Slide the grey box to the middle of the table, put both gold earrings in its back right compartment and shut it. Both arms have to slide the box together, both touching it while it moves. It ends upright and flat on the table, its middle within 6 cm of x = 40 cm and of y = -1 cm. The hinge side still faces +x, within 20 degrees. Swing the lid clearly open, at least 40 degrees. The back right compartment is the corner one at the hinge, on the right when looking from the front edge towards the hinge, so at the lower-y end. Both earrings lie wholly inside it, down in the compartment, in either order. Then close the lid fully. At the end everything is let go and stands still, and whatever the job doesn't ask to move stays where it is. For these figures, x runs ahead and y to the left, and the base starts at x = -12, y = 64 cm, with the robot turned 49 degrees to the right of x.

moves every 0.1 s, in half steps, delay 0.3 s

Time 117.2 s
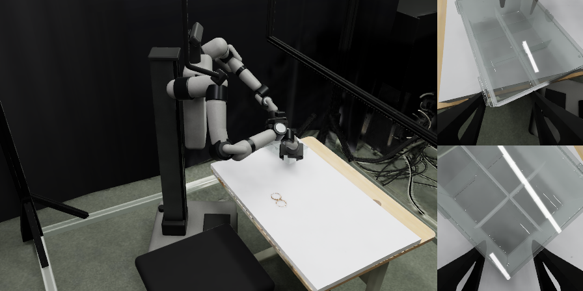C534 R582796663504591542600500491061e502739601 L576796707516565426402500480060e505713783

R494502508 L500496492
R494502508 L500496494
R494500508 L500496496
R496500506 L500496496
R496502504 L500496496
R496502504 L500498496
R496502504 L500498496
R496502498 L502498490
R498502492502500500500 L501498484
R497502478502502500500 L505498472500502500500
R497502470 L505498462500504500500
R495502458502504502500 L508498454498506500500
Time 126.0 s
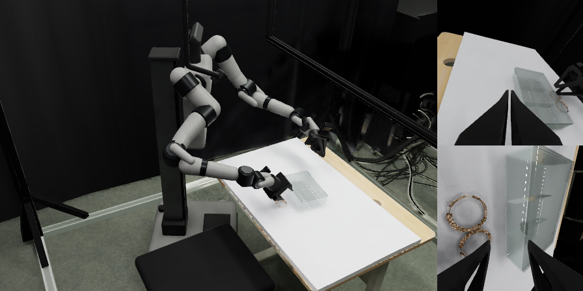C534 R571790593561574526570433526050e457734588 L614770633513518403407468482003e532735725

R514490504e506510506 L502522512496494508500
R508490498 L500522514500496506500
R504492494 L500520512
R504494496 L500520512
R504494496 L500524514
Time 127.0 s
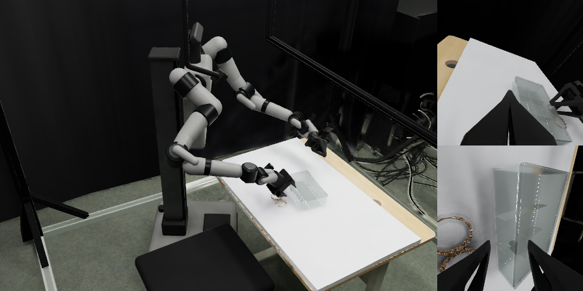C534 R575791599562575525570433526050e459736588 L615769632519510402411460479000e530738723

hold
hold
R498504502
hold
hold
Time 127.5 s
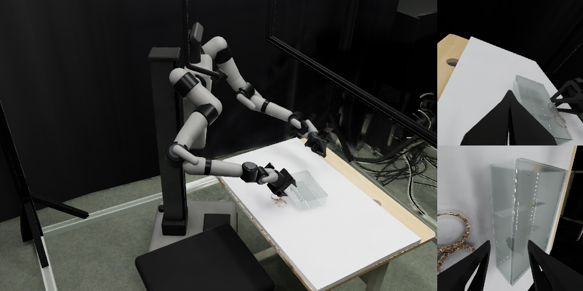C534 R576790598562574525569433527050e459736588 L615770633519511402411460478000e530738724

R506500504
R512498510500502500500
R518498513500506500500
R522494513500506500500
R518492511
R514488506500504500500
R510484502
R506484504
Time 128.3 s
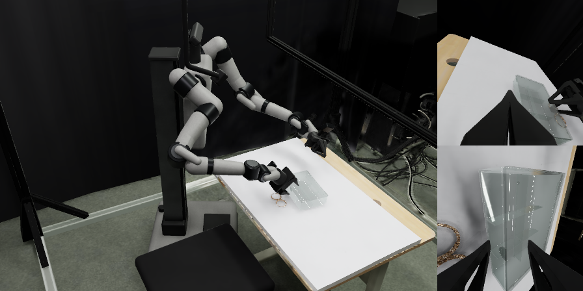C534 R578790601562575523570434526050e461736588 L615770633519511402411460478000e530738724

R504480500502500496500
R504476498502502494500
R504474502504502494500
R500480506506500496500
R500474502506500494495
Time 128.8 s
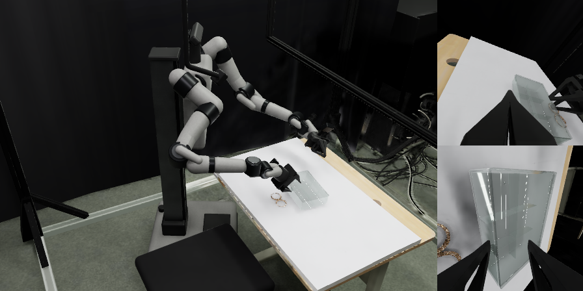C534 R580786601563575522570434526050e462736588 L615770633519511402411460478000e530738724

R502466502506502492495
R506462506506502492490
R510460508506500492493
R518456507504500496495
R524454509e518502499
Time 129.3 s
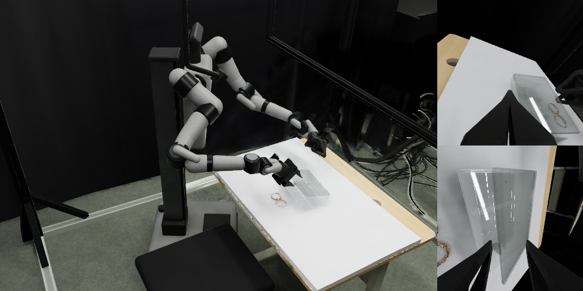C534 R581779601567571523566429525045e460736589 L615770633519511402411460478000e530738724

R538448513500500502500e536492491
R546448515498502506500
R549460518495500518500
R553462520489500526500
R561462516485500533500
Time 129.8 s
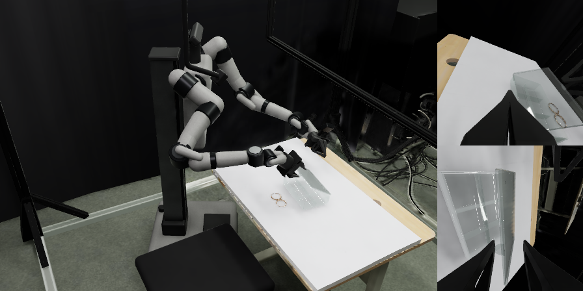C534 R586769604567570524566429523038e465735588 L615770633519511402411460478000e530738724

R566462510485500535500
R566458506485500531500
R570454506485502523500
R560468512491502518500
R547484518495502518500
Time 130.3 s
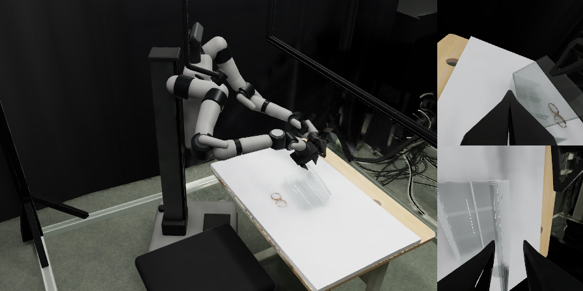C534 R597766610542589517584455530038e486720582 L615770633519511402411459478000e530738724

R535500515495502518500
R531510517495500518500
R531510515496498514500e553480530
R531508515498500510500e545476525
R528500509
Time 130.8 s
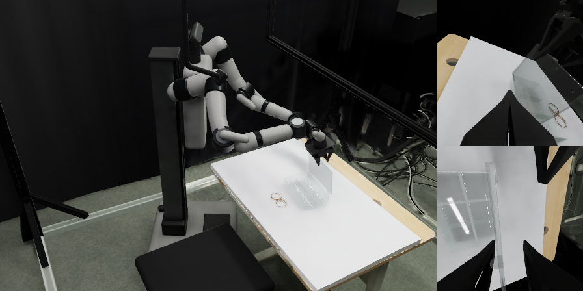C534 R607763611524597508591474532038e505717589 L615770633519511402411459478000e530738724

R528498509500500500500
R516500507
R504504506e508490504
Re502488498
hold
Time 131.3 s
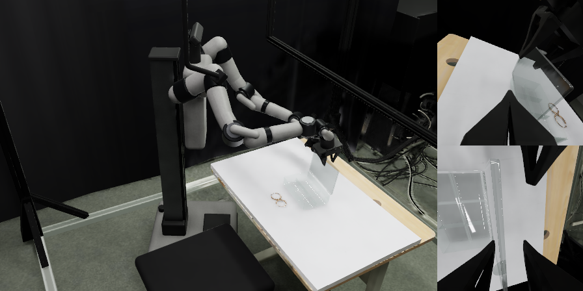C534 R613764613518598506593481533038e514715595 L615770633519511402411459478000e530738724

R504498494
R504498496
hold
hold
hold
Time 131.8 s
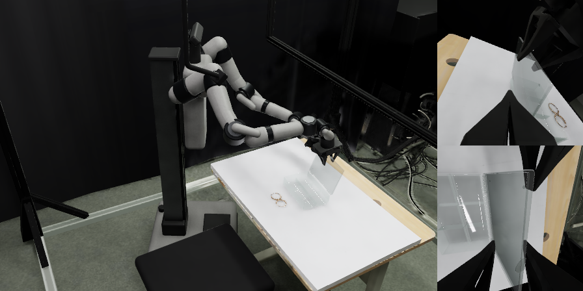C534 R613765614517598505592482534038e515714595 L615770633519511402411459478000e530738724

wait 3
R506504500
R510508502498500502500
R516510505498498504500
R519510515498494504500e529486523
R519510515498496504500e529482523
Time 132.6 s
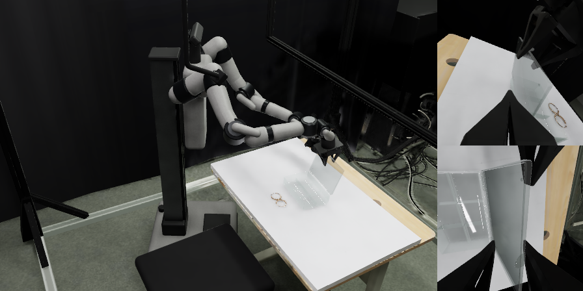C534 R614765613517598505593482532038e515713596 L615770633519511402411459478000e530738724

R522506511498496502500
R524504513498496502506
R523506515498496504506
R521498517500496502515
R521488515500496500512e525478523
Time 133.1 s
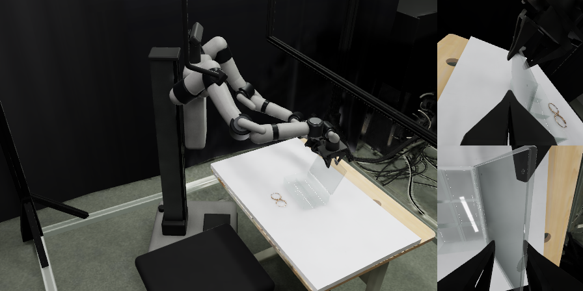C534 R618768613514599504593486533038e521711600 L615770633519511402411459478000e530738724

R512472512498498500508e514470510
R506458508
R494446506
R484442495
R453458478
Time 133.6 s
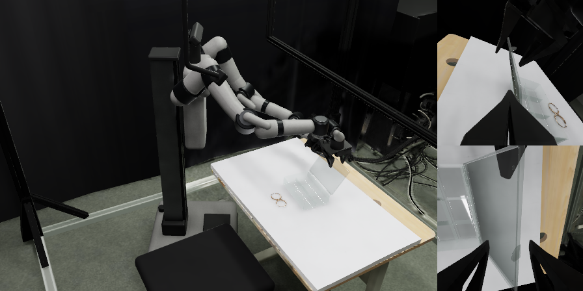C534 R622766615513599504593487534053e525707604 L615770633519511402411459478000e530738724

R427474470e436458432
R399498459498498504500e415450423
R388514446496498504500
R388530447494492506494
R391552459494486508494
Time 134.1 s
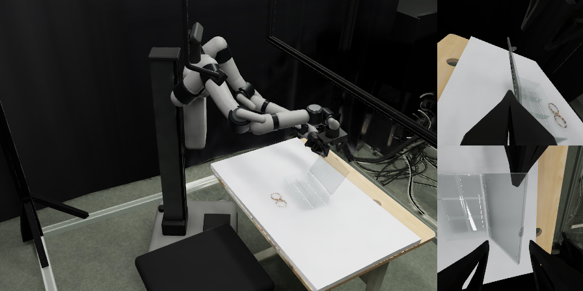C534 R613754614514599505592485536054e517700595 L615770633519511402411459478000e530738724

R389572467494482512491
R387572473496480512500
R393562469496482508493
R395560469494482508495
R395562469494482510492
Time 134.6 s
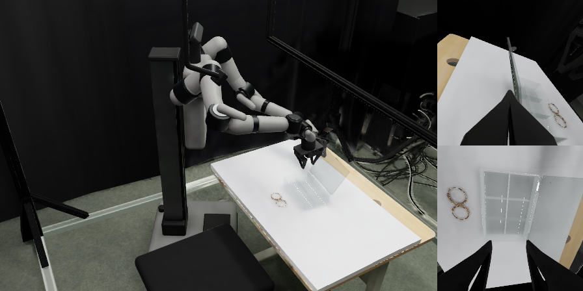C534 R590762605509600503590490543046e499691584 L616770633519511402411459478000e530738724

R397560473494482510495
R417560479494486508495
R436562486496488506500
R464568497500492504500
R478572503
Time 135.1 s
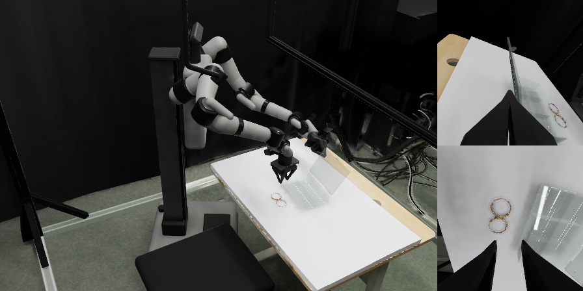C534 R566776598503600501583497556033e488683581 L616770633519511402411459478000e530738724

R490558504
R494542510
R498522510
R500510506
R498506506
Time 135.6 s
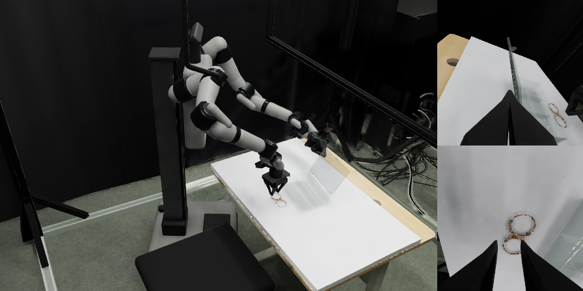C534 R557790594500600499580501560031e487687580 L616770633519511402411459478000e530738724

R498506504
R498506504
R498506506
R498506504
R500504504
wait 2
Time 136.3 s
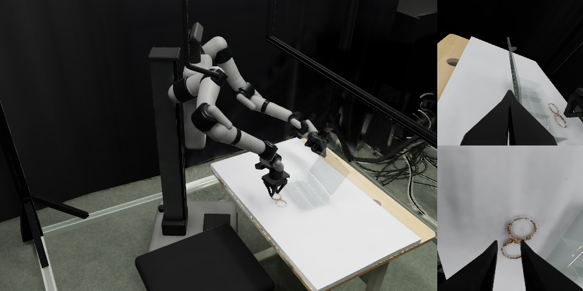C534 R557792595500600499580501560031e488689580 L616770633519511402411459478000e530738724

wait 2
R498504500
R496508502
R494510504
R496508504
R496508504
R498508504
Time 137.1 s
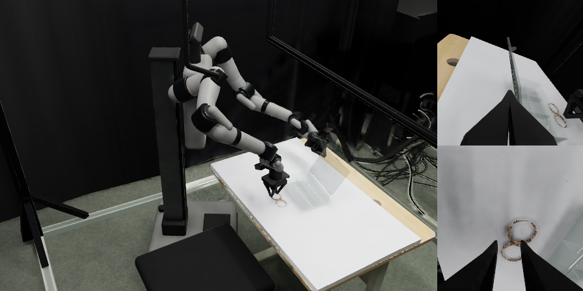C534 R557793595500600499580501561031e488689580 L616770633519511402411459478000e530738724

R498512506
R496510504
R498508502
R500510500
R500510500
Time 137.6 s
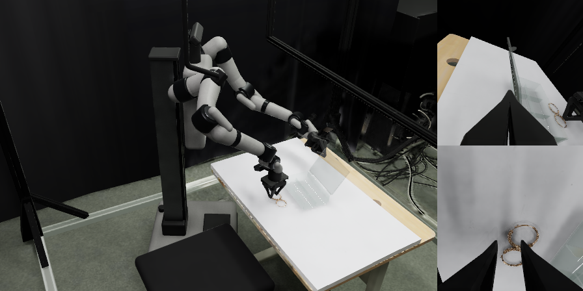C534 R556795596500600499579501561031e488690580 L616770633519511402411459478000e530738724

R500512502
R500510500
R500510500
R502510502
R502510500
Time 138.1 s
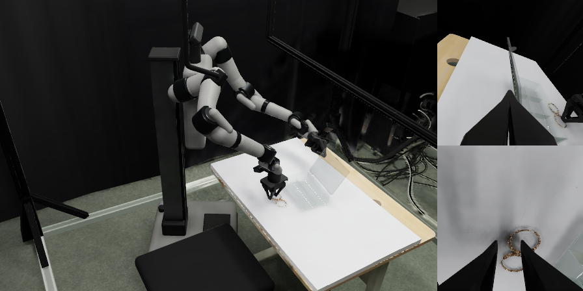C534 R556797596500600499579501561031e489692580 L616770633519511402411459478000e530738724

R502510500
R500500500
hold
R500498500
R500496500
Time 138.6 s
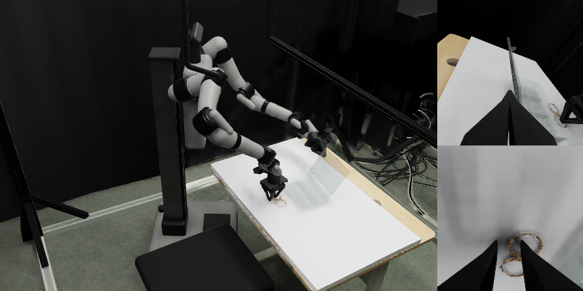C534 R555799596499600499579501561030e489693580 L616770633519511402411459478000e530738724

R498494500
R498494500
R498494500
R500496500
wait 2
R500496502500500500470
R500498502500500500470
R500498500500500500484
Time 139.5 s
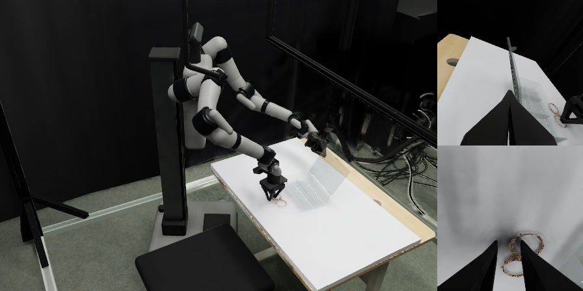C534 R555799596499600499579501561030e489693580 L616770633519511402411459478000e530738724

R500498498500500500495
R500498498500500500495
R500500500500500500495
hold
hold
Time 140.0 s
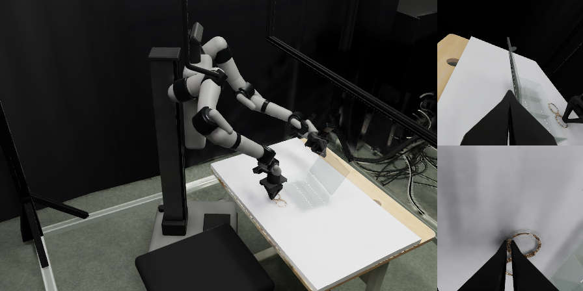C534 R555799596499600499579501561006e488692580 L616770633519511402411459478000e530738724

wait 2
R500492502
R500482502
R502458500
R502440496
R508428492
R514428490
R540444485496508498495
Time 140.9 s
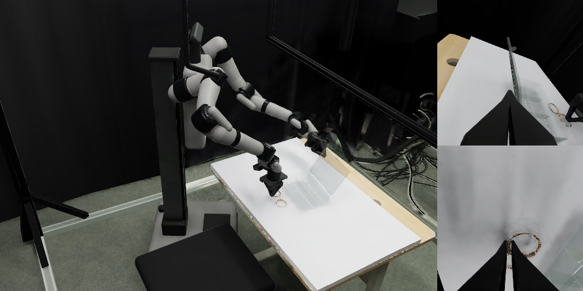C534 R555795597500600500580500560006e488690580 L616770633519511402411459478000e530738724

R565456482494514494495
R591480477494520492495
R602498483496522492495
R606508485496522492495
R604510489496520494495
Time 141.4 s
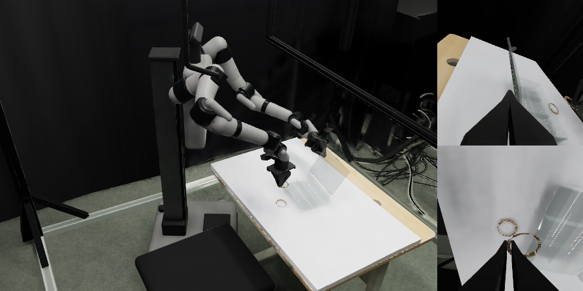C534 R562780594501600498582500557006e487683580 L616770633519511402411459478000e530738724

R594512489496520494495
R582512495496518494495
R566516506498510496495
R560518512e545556531
R542518513e535544525
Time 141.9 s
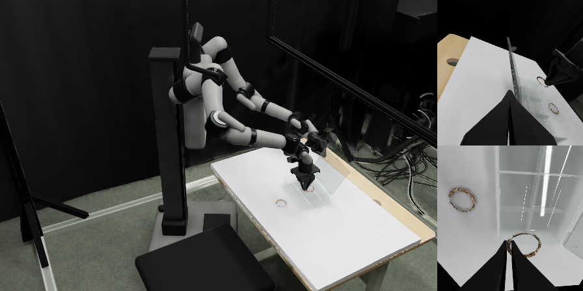C534 R588780589507599492592496538006e500698584 L616770633519511402411459478000e530738724

R526518515
R504520508
R502508502
R498504498
R496506496
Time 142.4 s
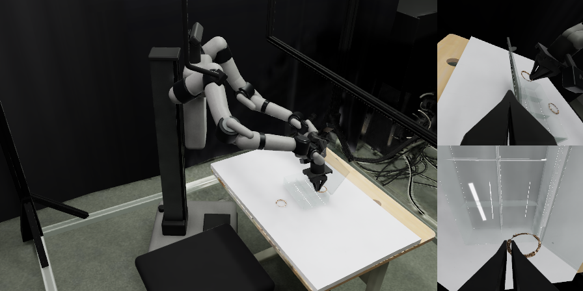C534 R600782590510599492593493535006e508707589 L616770633519511402411459478000e530738724

R498504498
R498504496
R498504498
hold
hold
R498510500
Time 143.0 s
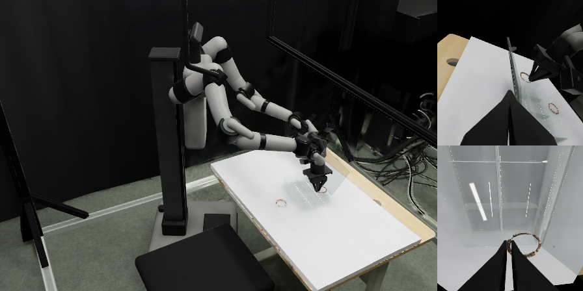C534 R600783591509599492593494536006e509708589 L616770633519511402411459478000e530738724

R498516502
R496528504
R496536506
R500536506
R502532506
R506528508
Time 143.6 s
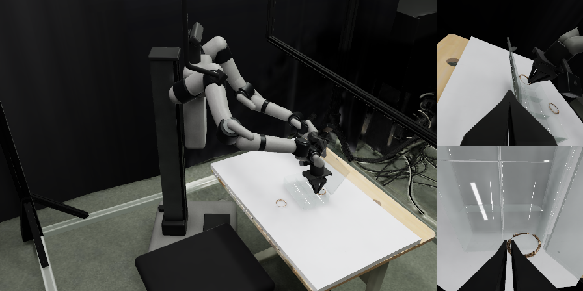C534 R599786591508599491593496536006e509709590 L616770633519511402411459478000e530738724

R506526508
R508524506
R508520504
R506512504
R504504506
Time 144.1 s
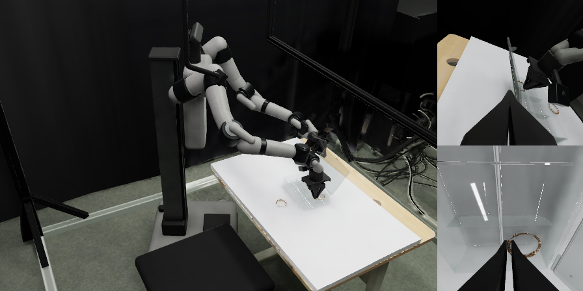C534 R599794591508599491593496536006e510713592 L616770633519511402411459478000e530738724

R504500504
R504500502
R504500502
R504500502
hold
hold
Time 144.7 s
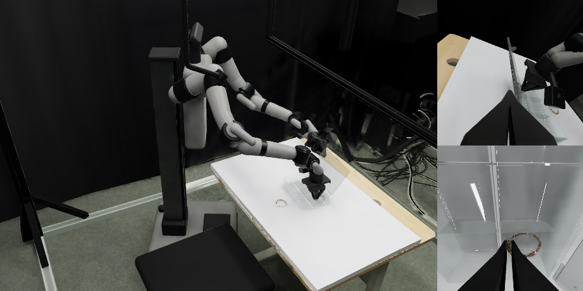C534 R600796592508599491593496536006e511714593 L616770633519511402411459478000e530738724

hold
hold
R500500502500500500514
R500500500500500500509
R500500500500500500507
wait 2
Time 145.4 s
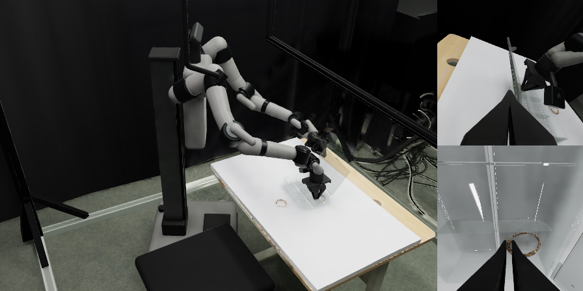C534 R600796592509599491593495536007e511714593 L616770633519511402411459478000e530738724

hold
R498492500
R498482500
R500456500
R498434494
R482420491498510502500
R466418491500518502500
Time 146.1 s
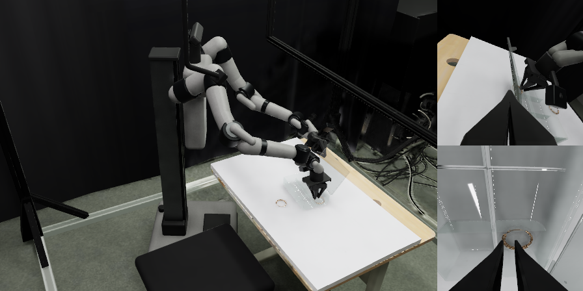C534 R600794593509599492593494536015e510713592 L616770633519511402411459478000e530738724

R428454488502534504505
R403486485504548506505
R387508486506554508508
R384516488506556508506
R388508487506554506508
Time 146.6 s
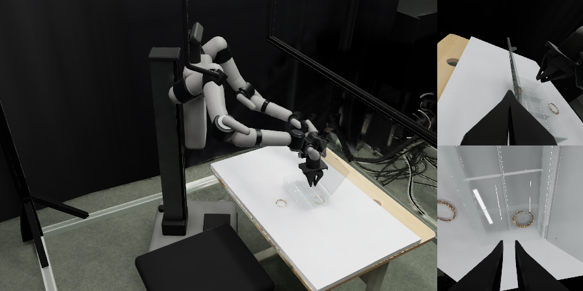C534 R595778593509599492597493524016e504703586 L616770633519511402411459478000e530738724

R392504489506554506506
R412514487504546506506
R430526490504534506500
R458546495502518504500
R476562499500506502500
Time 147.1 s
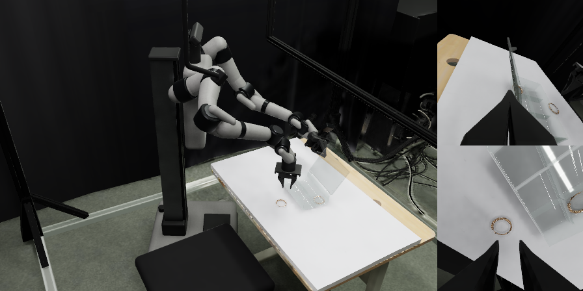C534 R568780593502600498597498476027e490689580 L616770633519511402411459478000e530738724

R488554500
R492540502
R500516502
R502506498
hold
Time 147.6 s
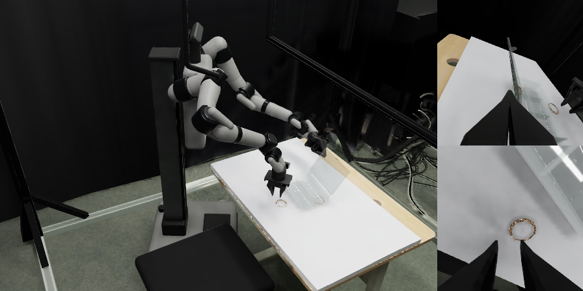C534 R558791592499600499592500461030e488691580 L616770633519511402411459478000e530738724

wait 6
R500504500
R502508500
R502512500
R502510502
R502508502
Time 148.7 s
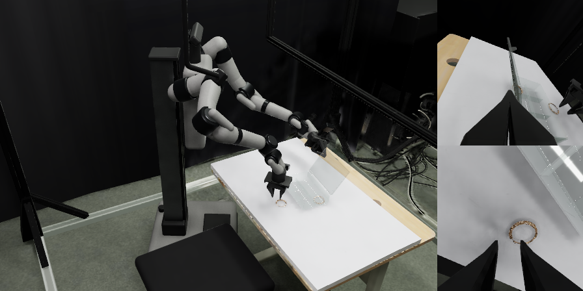C534 R559793592500600499592500461030e489692580 L616770633519511402411459478000e530738724

R502508500
R500510500
R500508500
R502508502
R502508500
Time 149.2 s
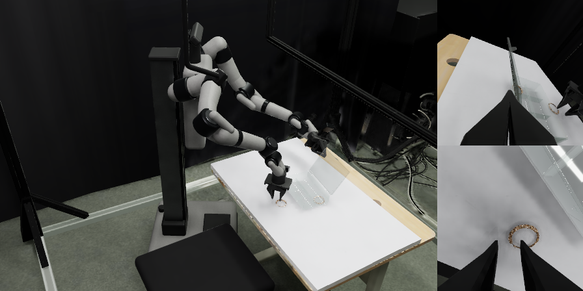C534 R559795592499600499592500461030e489694580 L616770633519511402411459478000e530738724

R500510500
R500510500
R502510500
R502508502
R502508502
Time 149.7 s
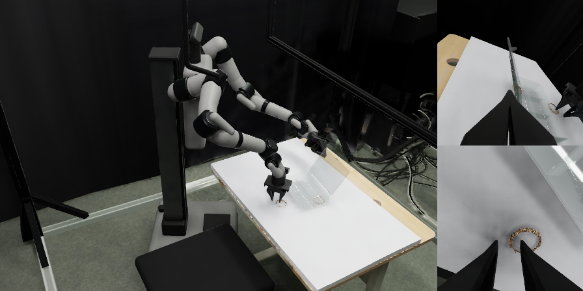C534 R559797592499600499592500461030e489696580 L616770633519511402411459478000e530738724

R502508500
R502510500
R500500500
hold
R500498500
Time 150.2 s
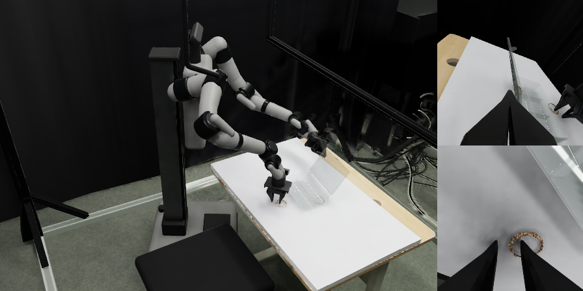C534 R559799592499600499592500461031e490697580 L616770633519511402411459478000e530738724

R498496500
R498494500
R500496500
R500496500500500500470
R500496500500500500470
R500496500500500500483
R500496500500500500495
R500496500500500500495
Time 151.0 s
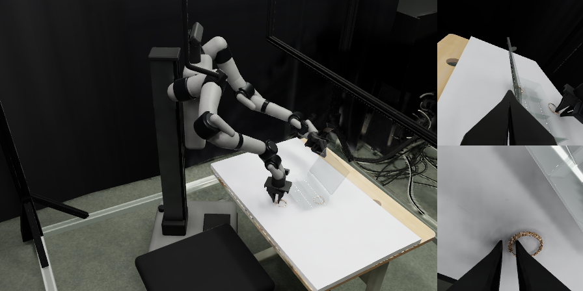C534 R559799592499600499592500461018e490697580 L615770633519511402411459478000e530738724

R500498500500500500495
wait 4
R500492500
R498484500
R500460500
R500444498
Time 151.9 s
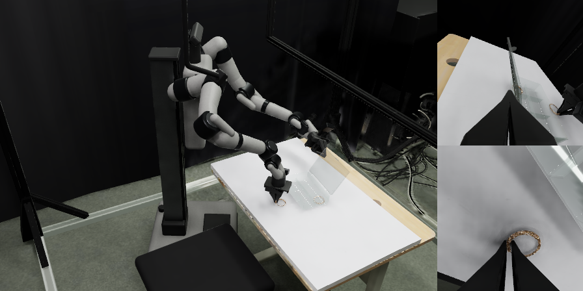C534 R559798592499600499592500462006e489696580 L615770633519511402411459478000e530738724

R506432496
R510430496
R526444497498490500495
R540456495496478498495
R558476494494462496495
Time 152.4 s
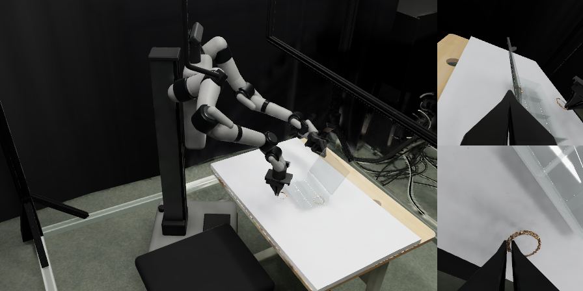C534 R559789592500600499593500462006e488690580 L615770633519511402411459478000e530738724

R566490494494454496495
R576500498494450498495
R580506499494450498495
R582508501494450498495
R578510503494450498495
